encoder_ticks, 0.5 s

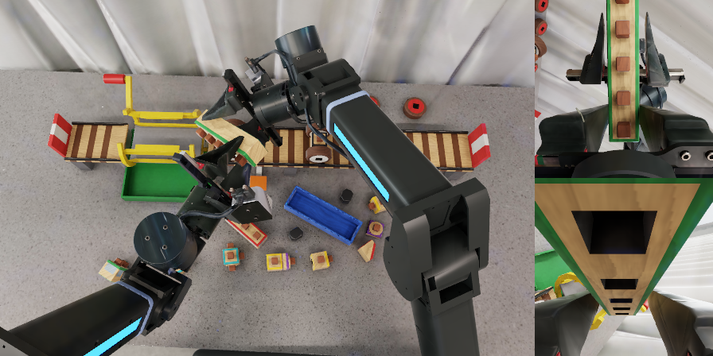R joints 22 139 117 -38 -59 53, 451 92 253, -8 89 -46, 30 46 84, 45. L joints -27 97 28 68 4 58, 388 43 300, 86 -51 -3, 29 45 84, 31. Camera 150 3 845, 33 1 -94, -1 -100 -1
2294,3624,3379,1612,1379,2653,45,1739,3157,2370,2821,2088,2713,31

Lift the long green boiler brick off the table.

2298,3633,3384,1612,1384,2658,0,1739,3157,2370,2821,2088,2713,0
